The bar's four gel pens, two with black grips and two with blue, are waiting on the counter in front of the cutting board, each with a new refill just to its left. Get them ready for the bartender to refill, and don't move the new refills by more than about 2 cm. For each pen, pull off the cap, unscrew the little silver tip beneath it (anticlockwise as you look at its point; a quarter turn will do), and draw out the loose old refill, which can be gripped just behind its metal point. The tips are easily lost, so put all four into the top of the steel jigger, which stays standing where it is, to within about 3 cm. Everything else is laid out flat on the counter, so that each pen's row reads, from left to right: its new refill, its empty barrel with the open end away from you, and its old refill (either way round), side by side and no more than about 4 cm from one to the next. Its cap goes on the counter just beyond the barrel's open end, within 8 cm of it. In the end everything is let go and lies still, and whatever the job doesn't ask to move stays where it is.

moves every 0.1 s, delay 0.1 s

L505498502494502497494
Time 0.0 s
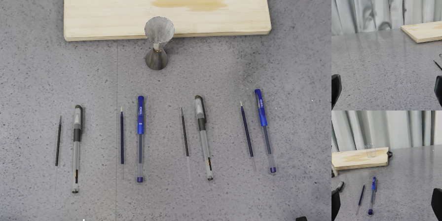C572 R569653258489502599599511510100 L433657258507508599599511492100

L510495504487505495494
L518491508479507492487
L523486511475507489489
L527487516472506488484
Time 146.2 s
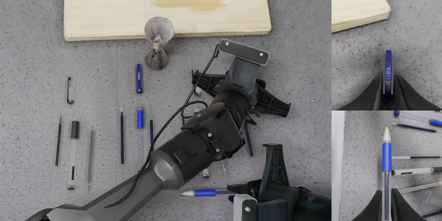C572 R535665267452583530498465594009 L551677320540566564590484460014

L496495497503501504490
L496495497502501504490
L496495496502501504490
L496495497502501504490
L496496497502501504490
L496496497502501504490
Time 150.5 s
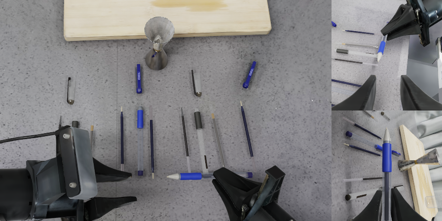C572 R527659273439539569512419557009 L497644264584553515521495402024

R472481490491477520491 L517499506503495489500
R479482492494483514491 L519500510497496492500
R485485493498489509491 L515500509494497493500
R489487494500493506491 L511501508492497493500
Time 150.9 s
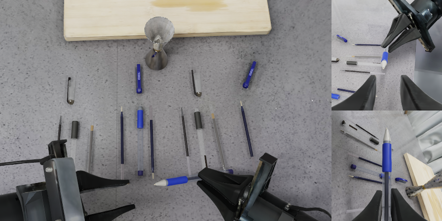C572 R522657271422533554515427567009 L498643263586544525524508403024

R491488496501495505491 L510501507491498494500
R491487496501495505491 L509501506491498494500
R491487496501495505491 L509500506491498494500
R493490497501496505491 L508498505492499494500
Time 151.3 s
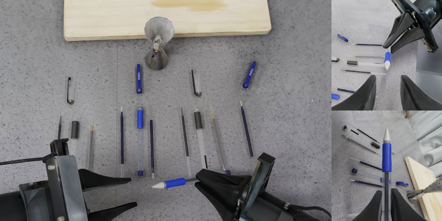C572 R521656271421532552515427567009 L498644264586544525525506403024

R496494498500498503491 L506495503495499495500
R498497499 L505494501497500496500
L503494500
L502496499
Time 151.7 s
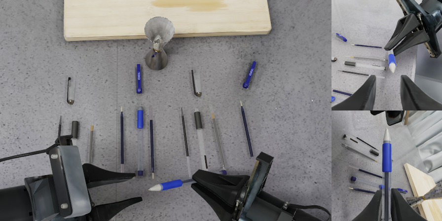C572 R519654270418529550516428567009 L500644265588542524527500404024

L501498499
hold
hold
hold
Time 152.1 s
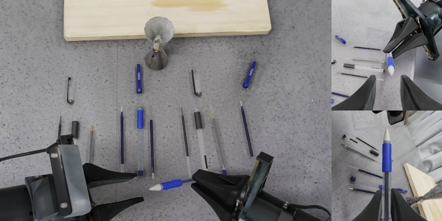C572 R519654270418529550516428568009 L500643265588541524526499403024

hold
L505504500
L510507500
L513509501
L513509503
L511509504
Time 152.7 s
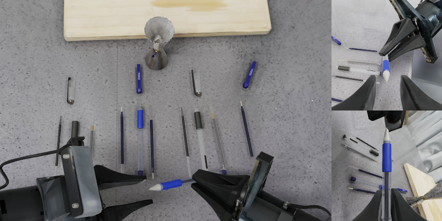C572 R519654270418529550516428568009 L504645264589540522525498403024

L509508505
L505505504
L502502503
L500499501503500500500
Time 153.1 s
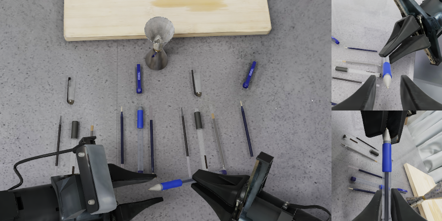C572 R519654270418529550516428568009 L507647265588541523526497404024

L500499501503500500500
L500499501503500500500
hold
L499500499501500501475
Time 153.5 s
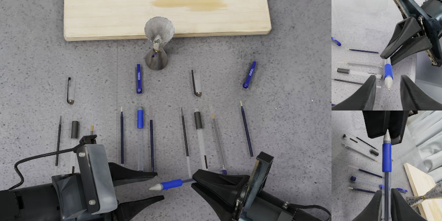C572 R519654270418529550516428568009 L507647266589540524526499404024

L499500499501500501475
L499500499500500500490
L499500499500500500493
L499500499500500500493
